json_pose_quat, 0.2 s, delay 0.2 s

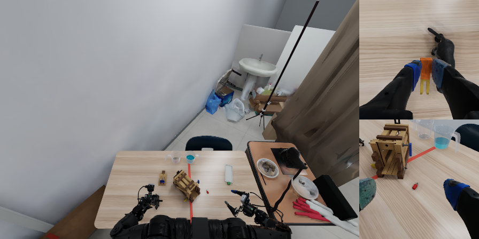R 234 -238 185, 62 75 -22, 77 -63 0, 79. L 244 269 69, 41 -4 -91, -5 -100 2, 13. Camera -109 75 1221, 70 2 -71, 3 -100 1
{"right": {"position": [0.234, -0.238, 0.185], "rotation": [0.266, -0.704, -0.334, -0.567], "gripper": 0.079}, "left": {"position": [0.244, 0.269, 0.069], "rotation": [0.017, 0.977, -0.024, 0.210], "gripper": 0.013}}

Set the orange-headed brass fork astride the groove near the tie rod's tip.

{"right": {"position": [0.234, -0.238, 0.186], "rotation": [0.266, -0.704, -0.335, -0.567], "gripper": 0.080}, "left": {"position": [0.245, 0.219, 0.136], "rotation": [0.073, 0.890, -0.139, 0.427], "gripper": 0.000}}
